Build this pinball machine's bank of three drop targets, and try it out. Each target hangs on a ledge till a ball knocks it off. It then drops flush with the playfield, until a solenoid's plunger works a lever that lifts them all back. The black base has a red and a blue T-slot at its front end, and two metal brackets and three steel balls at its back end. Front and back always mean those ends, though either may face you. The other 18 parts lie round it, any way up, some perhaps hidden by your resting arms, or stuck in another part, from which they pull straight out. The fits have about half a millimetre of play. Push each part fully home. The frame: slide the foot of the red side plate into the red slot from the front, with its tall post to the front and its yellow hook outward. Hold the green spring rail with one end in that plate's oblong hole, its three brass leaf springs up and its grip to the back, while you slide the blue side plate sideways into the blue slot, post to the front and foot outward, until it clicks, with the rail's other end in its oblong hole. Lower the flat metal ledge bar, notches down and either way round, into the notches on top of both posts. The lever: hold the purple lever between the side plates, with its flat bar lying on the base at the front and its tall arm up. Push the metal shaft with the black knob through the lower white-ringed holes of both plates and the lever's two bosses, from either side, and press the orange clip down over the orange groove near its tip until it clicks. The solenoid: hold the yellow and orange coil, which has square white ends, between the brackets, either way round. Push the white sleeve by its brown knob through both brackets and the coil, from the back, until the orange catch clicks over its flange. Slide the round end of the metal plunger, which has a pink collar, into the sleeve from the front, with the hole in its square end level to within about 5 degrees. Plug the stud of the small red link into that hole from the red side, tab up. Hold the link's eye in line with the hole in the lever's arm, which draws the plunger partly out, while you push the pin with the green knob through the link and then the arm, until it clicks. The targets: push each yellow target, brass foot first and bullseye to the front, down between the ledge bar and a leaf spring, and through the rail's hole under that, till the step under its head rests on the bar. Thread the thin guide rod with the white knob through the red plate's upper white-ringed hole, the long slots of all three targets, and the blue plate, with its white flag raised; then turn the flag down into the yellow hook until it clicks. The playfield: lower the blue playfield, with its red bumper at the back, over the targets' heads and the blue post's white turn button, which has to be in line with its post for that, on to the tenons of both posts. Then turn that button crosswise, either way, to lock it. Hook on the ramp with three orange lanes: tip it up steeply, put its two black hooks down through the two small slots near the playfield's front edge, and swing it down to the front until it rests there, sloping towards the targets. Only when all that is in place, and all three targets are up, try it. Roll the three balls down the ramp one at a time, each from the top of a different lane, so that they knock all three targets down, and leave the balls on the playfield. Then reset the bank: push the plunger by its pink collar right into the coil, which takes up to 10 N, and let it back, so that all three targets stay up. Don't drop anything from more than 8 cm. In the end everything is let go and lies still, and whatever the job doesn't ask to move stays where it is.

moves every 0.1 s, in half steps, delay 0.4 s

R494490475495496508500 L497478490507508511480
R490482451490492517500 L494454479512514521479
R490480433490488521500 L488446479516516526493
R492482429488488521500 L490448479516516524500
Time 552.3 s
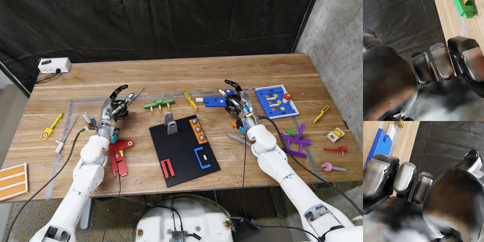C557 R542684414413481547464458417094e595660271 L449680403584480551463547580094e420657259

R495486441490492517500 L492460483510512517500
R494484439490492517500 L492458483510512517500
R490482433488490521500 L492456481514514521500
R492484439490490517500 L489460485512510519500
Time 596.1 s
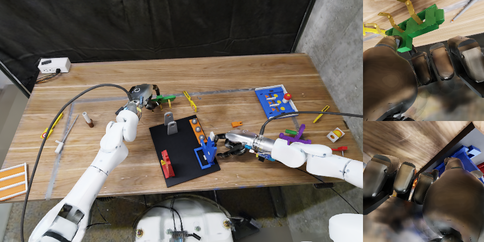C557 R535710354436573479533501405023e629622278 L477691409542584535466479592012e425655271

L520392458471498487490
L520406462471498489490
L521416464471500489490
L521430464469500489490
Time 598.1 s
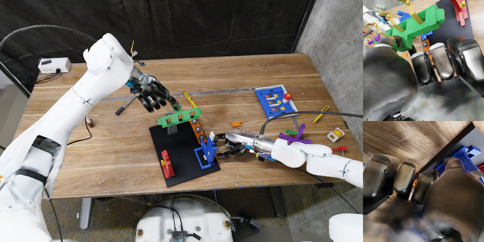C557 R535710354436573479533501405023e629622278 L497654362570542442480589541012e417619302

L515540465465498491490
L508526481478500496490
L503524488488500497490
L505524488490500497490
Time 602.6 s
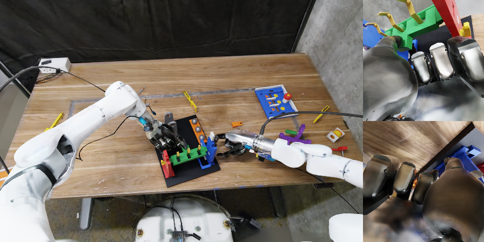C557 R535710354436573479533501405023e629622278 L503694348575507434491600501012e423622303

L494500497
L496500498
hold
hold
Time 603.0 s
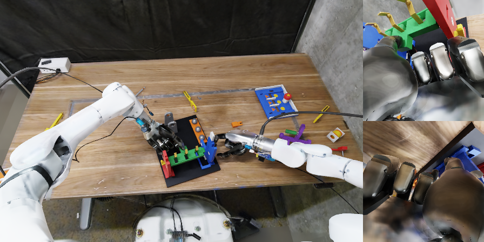C557 R535710354436573479533501405023e629622278 L502693347575507434491600501012e421622303

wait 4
R498504498500500496500
R494510497503502492500
R494506497503500494500
R496506496503500492500
R496510498503500490500
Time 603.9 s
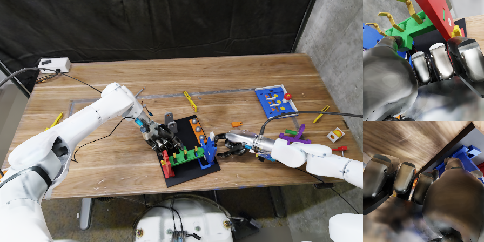C557 R535710354436574479532501405023e629622278 L501694347575507434491600501012e420622302

R494508495503500490500
R492508495503500492500
R490508495503500492500
R492508495501500494500
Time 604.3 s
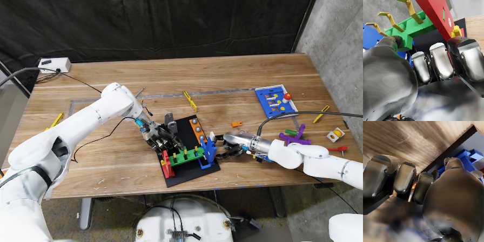C557 R534712353441578481532501405023e630621278 L501694347575507434491600501012e420622302

R489504493
R500500500500500500500
R500500500
R504502500
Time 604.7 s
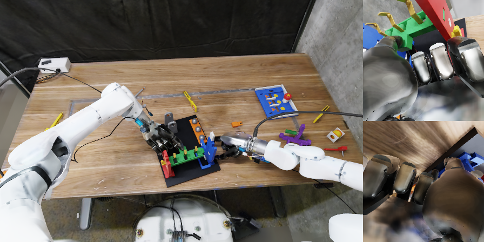C557 R533713353444581482532501405023e630621277 L501694347575507434491600501012e420622302

hold
hold
hold
R494500495500500498500
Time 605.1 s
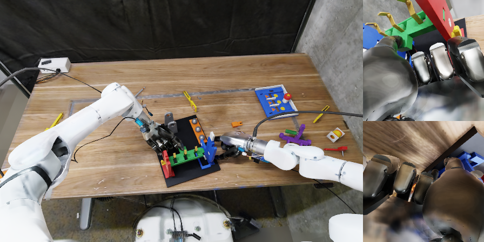C557 R533714353445581482532501405023e630621278 L501694347575507434491600501012e420622302

R488502495
R487502493
R487502493
R485502491
R500500500
R500500500500500500500
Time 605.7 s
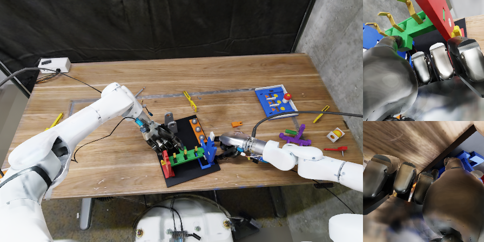C557 R531714353445582483531501405023e630621278 L501694347575507434491600501012e420622302

hold
hold
hold
hold
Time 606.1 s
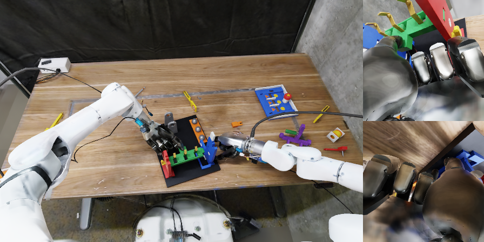C557 R531714353445582483531501405022e630622278 L501694347575507434491600501012e420622302

R496500498
R492498497
R492498497
R494500497
R496500498
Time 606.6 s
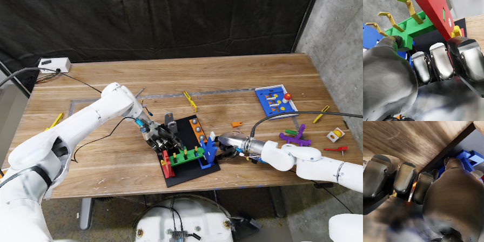C557 R530714353445582483531501405022e630622278 L501694347575507434491600501012e420622302

R496500498
R496500498
R496500498
R496500498
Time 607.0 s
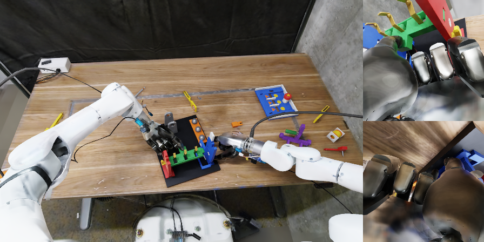C557 R530714353446582483531501405022e630622277 L501694347575507434491600501012e420622302

R496500498
R496500498
R494498495500502500500
R493498493500504500500
R493500491500506500500
R499500494500506500500
R502502496
R504502498
R506502501
R506502501
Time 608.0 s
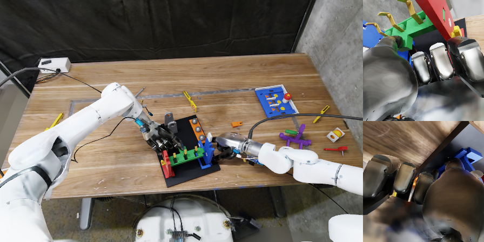C557 R528713352445582486528502404022e630622277 L501694347575507434491600501012e420622302

R506502501
R506502501
R504502500
hold
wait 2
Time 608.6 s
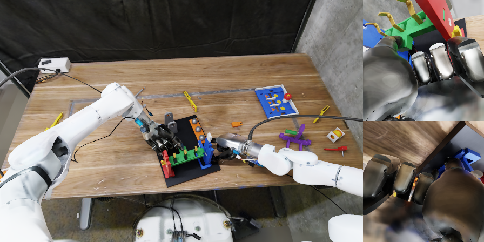C557 R528713351445582486527501404022e630622277 L501694347575507434491600501012e420622302

hold
hold
hold
hold
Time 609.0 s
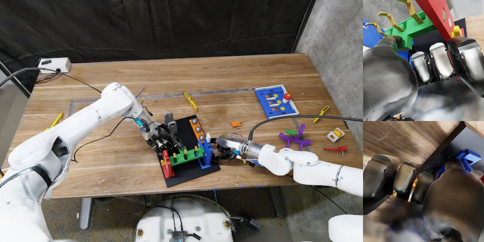C557 R528714351445582486527501404022e630622276 L501694347575507434491600501012e420622302

R494500499
R490500497
R486498495
R483498492
R479500492
R481500492
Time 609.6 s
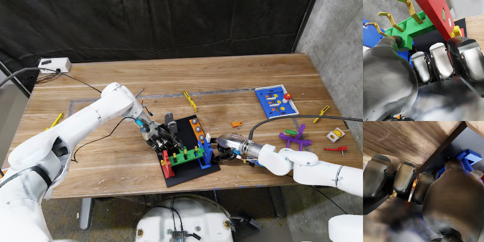C557 R528714352445582486527501404022e630622277 L501694347575507434491600501012e420622302

R487500493
R492500495
R492500495
R494500495
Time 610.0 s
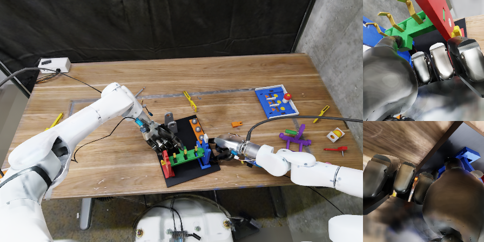C557 R526713351445582486527502404022e630622277 L501694347575507434491600501012e420622302

R494500495
R496500496
R496500498
R496500498
hold
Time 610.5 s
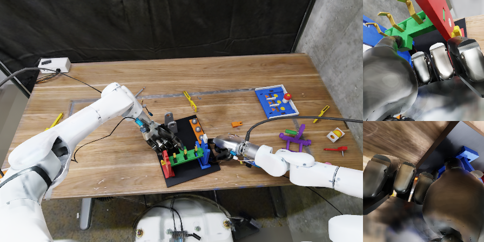C557 R525713351445582486527502404022e629623277 L501694347575507434491600501012e420622302

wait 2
L500500500502500500514
L502502498502500500507
L502502498500500500514
L500500498500500500511
L500500500500500500505
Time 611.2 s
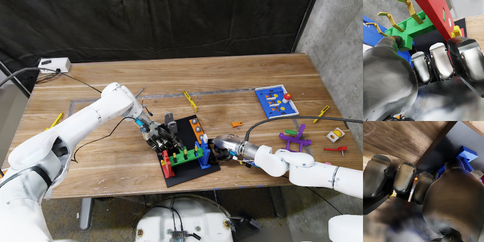C557 R525713350445582486527501404022e629623277 L501694347575508434491600501015e420622302

hold
hold
hold
L494498499500500500512
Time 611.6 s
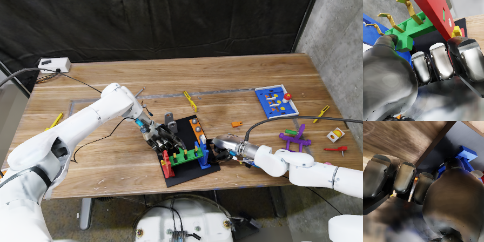C557 R525713350445582486527502404022e629623277 L501694347575508434491600501025e420622302

L488498499500500500512
L484496501500500500505
L490496501
L496498502
hold
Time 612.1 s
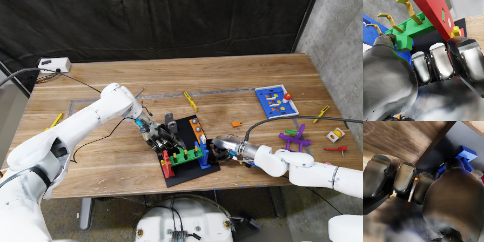C557 R525713350445582486527502404022e629623277 L501693347575508434491600501035e420622302

hold
hold
R496500498
R492500497
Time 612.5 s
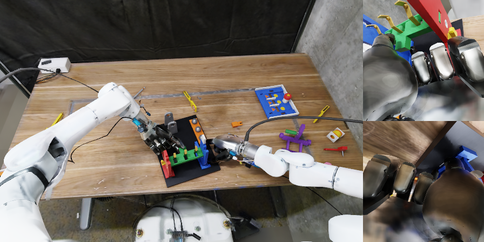C557 R525713350445582486527502404022e629623277 L499693347575508434491600501035e419622302

R488500497
R488500497
R500500500
hold
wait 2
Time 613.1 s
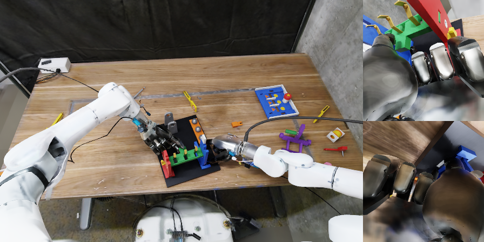C557 R524714350445583486527502404022e629623277 L499693347575508434491600501035e419622302

hold
R517484508 L478498518
R537466513 L456496538
R558450527501510492500 L436478544510504501500
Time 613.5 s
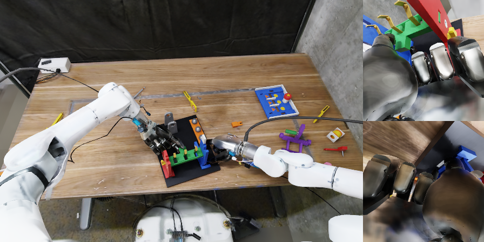C557 R524714350445582486527502404022e630622277 L499693347575508434491600501035e419621302

R565442536501520484500 L429458534518508502500
R558446529502524482507 L428452519524512500500
R552456525502526480507 L435454506528516501500
R537472517501520486500 L458466500520512500500e454464480
R536472519501522484500 L454480502524514500500e458468478
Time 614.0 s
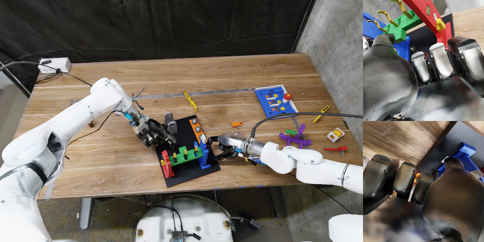C557 R532706352447584487521498402022e633615275 L488689353573512432491599507035e416617302

R550474521500530480500 L436498498530518503500
R549478517500530480500 L430518498530516503500
R543482516500528482500 L438534496528516501500
R528484519501520488500 L458530494518512500500
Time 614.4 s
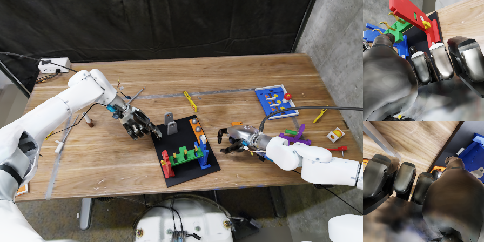C557 R541700356457590495504496400027e635609272 L477682354565524428493596526035e406611297

R522484518501516490500 L462538497516510501500
R530488521501520486500 L460550500520512500500
R532488523501522486500 L452558496520510500500
R534496521499526484500 L470538495510504501500
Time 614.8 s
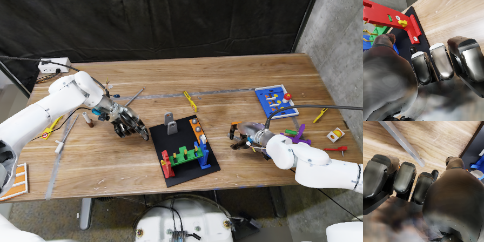C557 R550698358468595501485495401027e634612272 L465686354556539427496590544035e399610291

R544500524500530480500e465564533 L490514495
R536504523500528482500e458580516
R528508519499526486500
R531518509499524488500
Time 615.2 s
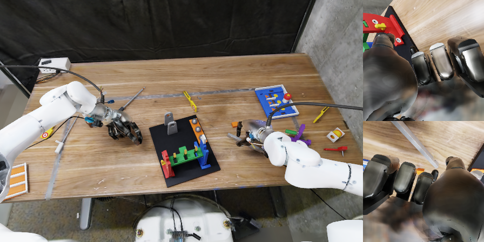C557 R558698361480598504468497405027e631619275 L457695354551548429499583555035e397612288

R528524505499522492500e452586473
R520530502498516496500e462564476
R508530499498508498500
R510516503
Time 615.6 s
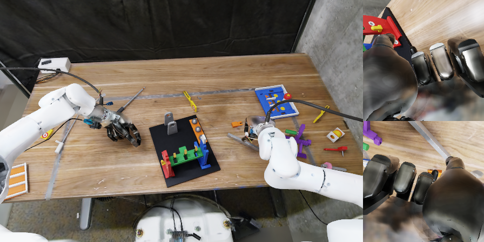C557 R564698366491599507455502410027e624633277 L457695354551548429499583555035e397613287

R509510507500504498500
R509512507e480530480
R507510509502504498500e476536476
R508512501500506500500
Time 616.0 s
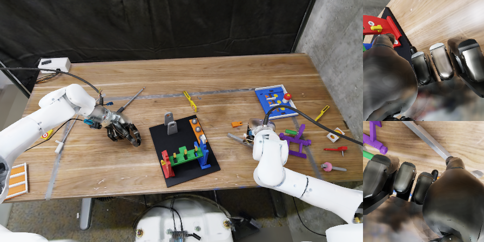C557 R566703366494600506449502414027e617644273 L457695354551548429499583555035e397613287

R506506501
R507494507e494506495
R507494507e496506496
R506496505
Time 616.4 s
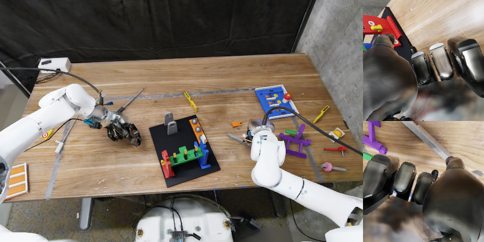C557 R566706366495600505448502414027e615647271 L457695354551548429499583555035e397613287

R504498502
R502498502
hold
hold
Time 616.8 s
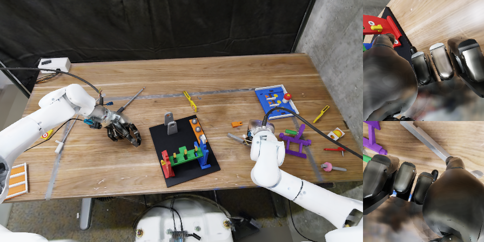C557 R567706366495600506447502415027e615648270 L457695354551548429499583555035e397613287

hold
hold
hold
hold
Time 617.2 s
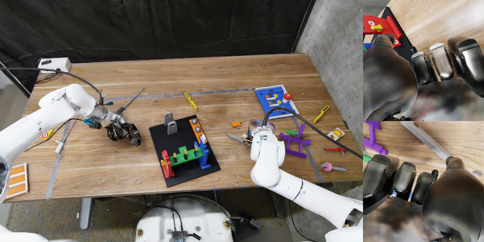C557 R567705366495600506447503415027e614649270 L457695354551548429499583555035e397613287

R502518498504506498500
R502532498506512497500
R495536489502508498500
R493530493e467536467
R498524500e466536459
R501528494
R500522496498504502500
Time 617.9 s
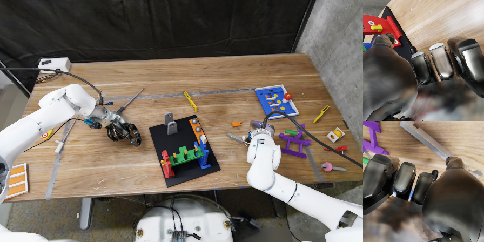C557 R567710367497599510443507418027e610652267 L457695354551548429499583555035e397613287

R500516500e474522476
R500514500e471524469
R498514498500502502489
R498512500500502500489
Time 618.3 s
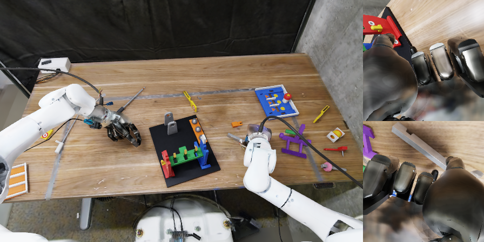C557 R567714367497599510443506418027e605657262 L457695354551548429499583555035e397613287

R496506504500500500487
R495504506500500500492e477514484
R496502504500500500491e479514484
R498504498500502502493
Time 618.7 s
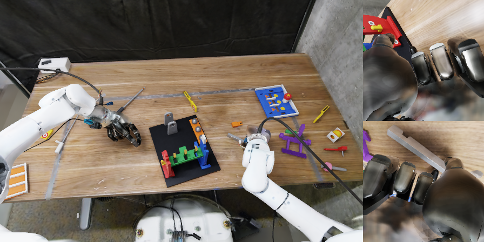C557 R567716367497599510442506419018e602660259 L457695354551548429499583555035e397613287

R500502498500500500494
R500502498500500500494
hold
hold
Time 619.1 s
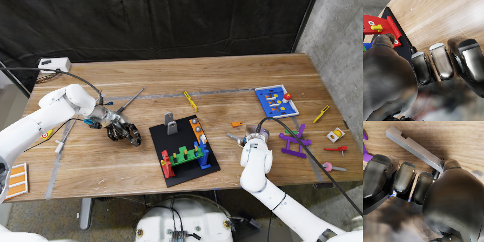C557 R566716368497599510442507419009e599661258 L457695354551548429499583555035e397613287

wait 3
R500476500
R500452500
R493414511506496501494
R486394517508494501494e507494513
R478386520510490503494e503496514
R472386520509490507494
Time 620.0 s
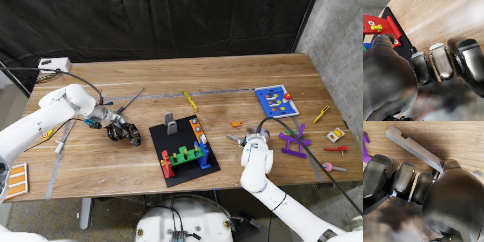C557 R566713366497600508441505419008e600661259 L457695354551548429499583555035e397613287

R460388520509484507494
R453388528513480507494
R443396525513476507494
R438402520513472507494
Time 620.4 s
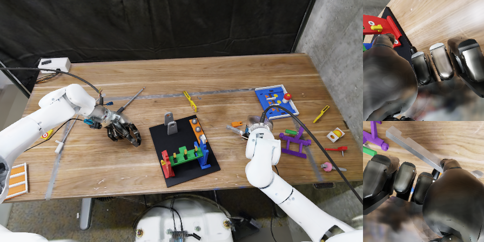C557 R561694367493599510446505416008e602659262 L457695354551548429499583555035e397613287

R430406514512470505494
R427410507512470505494
R420418495510468503494
R417426482508466501494
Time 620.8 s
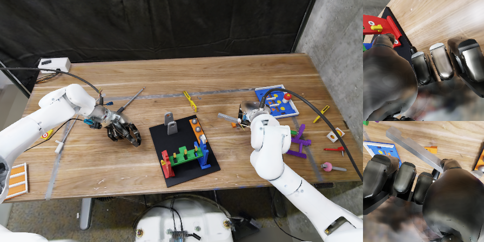C557 R550676370485598514462507408008e604656268 L457695354551548429499583555035e397613287

R426446471506470499494
R437462466504476496494e509480533
R441472462502478496494e509478535
R446478459503480494494
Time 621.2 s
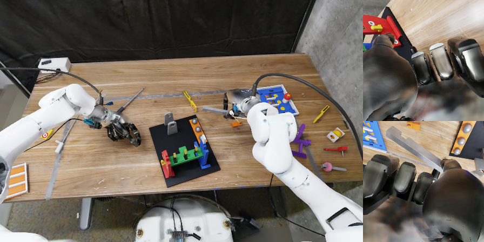C557 R534661368479597514483510402008e605654274 L457695354551548429499583555036e397613287

R448486453501480492494
R446490451501480494494
R448496451501484494494e519452558
R451506447499486494494e539398600
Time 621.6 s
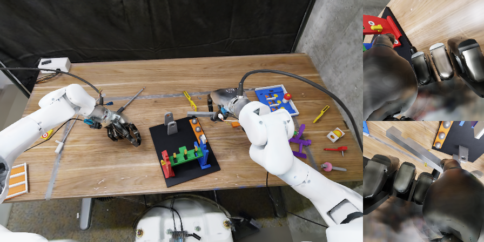C557 R521657359481598510501511401008e605650282 L457695354551548429499583555036e397613287

R460508450501486488494
R466518455503486488494
R469526461503488488494
R469532461499490490494e463402593
